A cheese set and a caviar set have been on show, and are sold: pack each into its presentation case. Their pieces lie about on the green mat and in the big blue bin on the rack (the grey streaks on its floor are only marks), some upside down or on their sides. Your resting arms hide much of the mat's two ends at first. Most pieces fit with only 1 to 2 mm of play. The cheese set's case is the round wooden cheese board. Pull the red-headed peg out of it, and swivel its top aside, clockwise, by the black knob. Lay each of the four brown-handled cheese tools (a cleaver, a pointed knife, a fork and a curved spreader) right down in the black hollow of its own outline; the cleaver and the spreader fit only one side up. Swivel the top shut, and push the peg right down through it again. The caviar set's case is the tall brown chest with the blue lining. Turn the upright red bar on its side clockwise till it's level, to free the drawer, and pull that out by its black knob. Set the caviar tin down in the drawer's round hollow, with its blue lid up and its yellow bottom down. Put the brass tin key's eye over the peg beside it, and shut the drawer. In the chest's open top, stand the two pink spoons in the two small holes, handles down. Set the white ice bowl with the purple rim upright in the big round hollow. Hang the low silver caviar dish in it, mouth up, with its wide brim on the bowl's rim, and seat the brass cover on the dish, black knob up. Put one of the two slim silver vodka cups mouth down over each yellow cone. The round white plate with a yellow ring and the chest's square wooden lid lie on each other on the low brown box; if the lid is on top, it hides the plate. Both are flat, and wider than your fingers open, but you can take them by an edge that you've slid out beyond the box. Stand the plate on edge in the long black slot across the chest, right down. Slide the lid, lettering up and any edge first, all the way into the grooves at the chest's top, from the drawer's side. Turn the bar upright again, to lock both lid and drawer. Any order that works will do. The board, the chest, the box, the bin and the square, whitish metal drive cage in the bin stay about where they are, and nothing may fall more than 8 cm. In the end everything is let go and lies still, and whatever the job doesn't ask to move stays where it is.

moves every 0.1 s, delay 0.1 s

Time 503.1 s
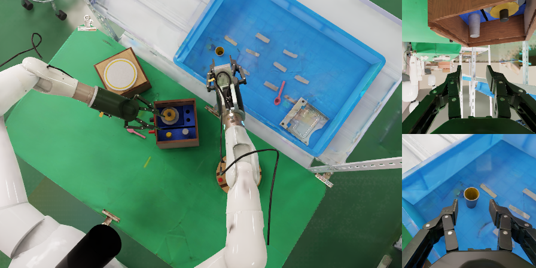C581 R511798362490548587598488518049e522741218 L461833315586545475529496596038e356745309

L501498500
L501498500
L501498500
L501498500
L501498500
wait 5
R498507510
R497514521
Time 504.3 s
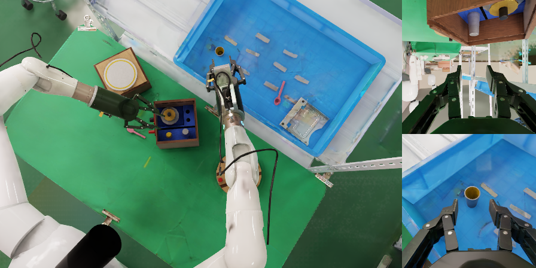C581 R511799362490548587598488518049e521742219 L462832315586545476529496596038e356745309

R493518522
R491516519
R493509512
R494504504500500501466
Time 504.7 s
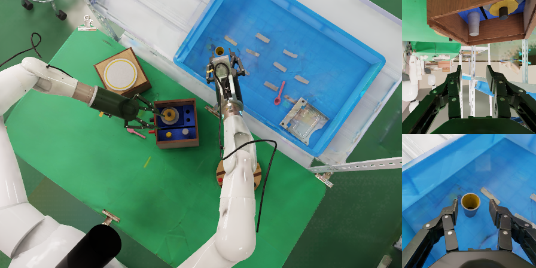C581 R510804370490548587598487518049e516748226 L462832315586545476529496596038e356745309

R497501501500500501466
R501500500500500500477
R501500500500501500487
R500500500500500500487
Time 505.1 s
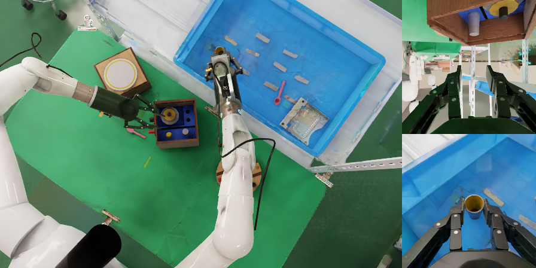C581 R509804371490548587598488517029e515749227 L462832315586545476529496596038e356745309

R501500499500500500487
R499485497
R497469494
R501472497
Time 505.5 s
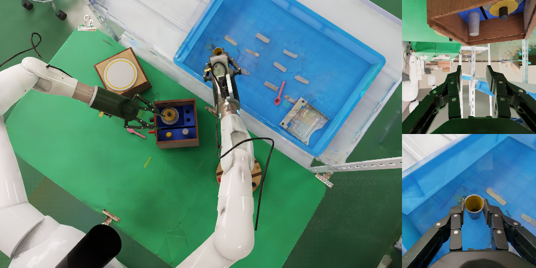C581 R508802370490548587598490517029e515747226 L462832315586545475529496596038e356745309

R504487500
R502500499
hold
hold
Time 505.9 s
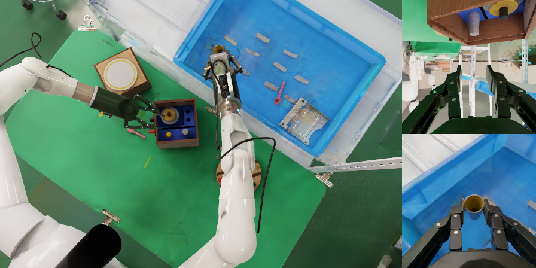C581 R508797369490548587598488517029e516742225 L462832315586545475529496596038e356745309

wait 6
R499488491498501505490
R498477481495502510490
R499469478495502511490
R499475475494505513490
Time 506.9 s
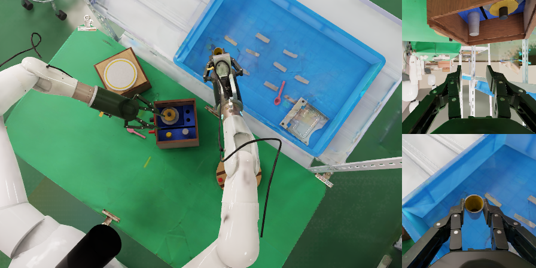C581 R507792365487551585599498516029e517738223 L462832315586545475529496596038e356745309

R499482470491507515490
R498490469490507514490
R498495470490509514490
R497503470489509513490
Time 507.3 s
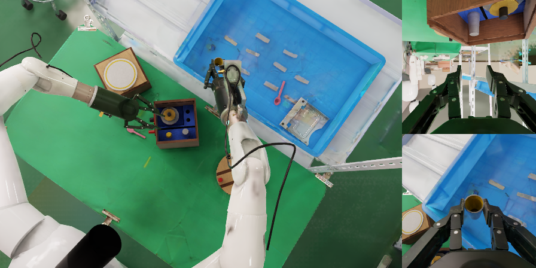C581 R507786353484558580598520504029e519729218 L462832315586545475529496596038e356745309

R498504471489509512490
R498506471489509512490
R497507471490510512490
R497509472489511511490
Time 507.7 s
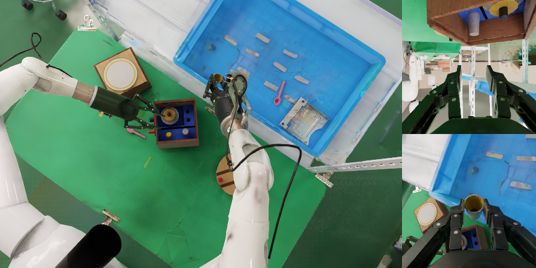C581 R506789341484567572592537486029e518723215 L462832315586545475529496596038e356745309

R497509472489511510490
R497508473489512510490
R496508473489512509490
R496508473490512508490
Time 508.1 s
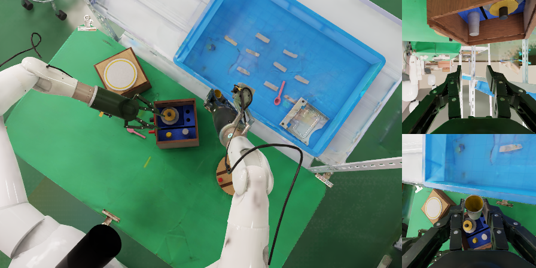C581 R506793329485576563580547463029e518718213 L462832315586545475529496596038e356745309

R494508473490512508490e499494497
R496509472489513508490e498495499
R498510473489514508490
R497509475490514507490 L510491492494499496500
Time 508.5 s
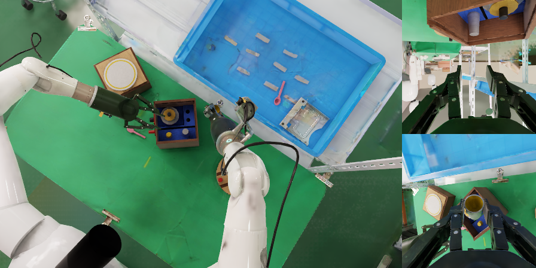C581 R505797318487583554564549441029e516715212 L462832315586545475529496596038e356745309

R496508476491513506490 L520483483489499493500
R496505484494507503490 L516487485491500494500
R496505483494508503490 L517486485491500494500
R496507479492512505490 L520483482488500493500
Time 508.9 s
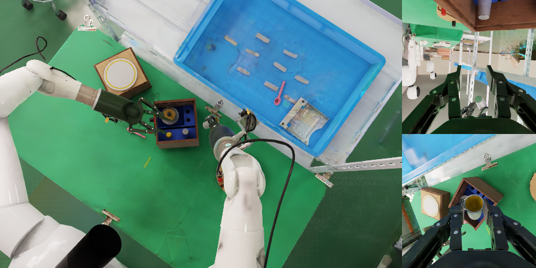C581 R504800309489588546549545426029e515712212 L468827310590535472528505596038e358750310

R497505483494508503490 L516486484491501494500
R497505484494509503490 L516486485491500494506
R496507479492513504490 L521482482488500493506
R496506483494508503490 L516486485491501495500
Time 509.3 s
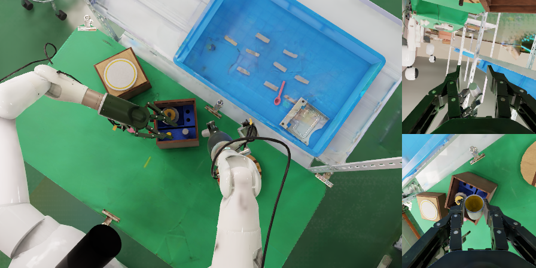C581 R504802301491591539533540415029e513710212 L475820304592522468529517594042e361756310

R496505485495507502490 L514488487492501495500
R497506484494510502490 L516486487491501495500
R497505484494509502490 L516487484491501495500
R497503491496505501490 L510492492495500497500e503512498
